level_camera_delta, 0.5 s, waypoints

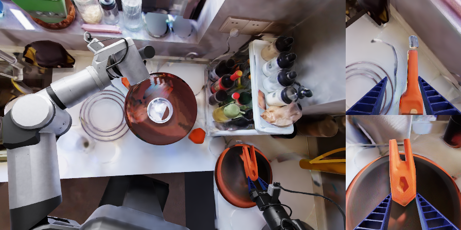R 548 818 -184, -1 69 72, 100 -1 2, 45. L -127 752 296, -38 88 30, 61 -1 79, 62. Camera 910, 18 97 13, 98 -18 0

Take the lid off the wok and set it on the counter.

R497508495497499501530 L500500500501499501501
